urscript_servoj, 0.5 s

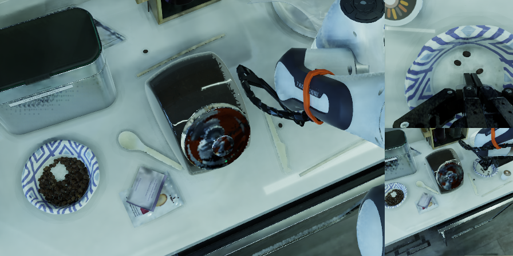R joints -3 20 4 -124 -2 145 -25, 567 5 26, 1 0 -100, -44 90 0, 5. Camera 105 267 1118, 33 0 -94, -1 -100 0
servoj([-0.0561, 0.3446, 0.0611, -2.1705, -0.0341, 2.5387, -0.4375])
rq_move(241)

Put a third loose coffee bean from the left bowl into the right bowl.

servoj([-0.0555, 0.2168, 0.0764, -2.2320, -0.0184, 2.4649, -0.4328])
rq_move(210)
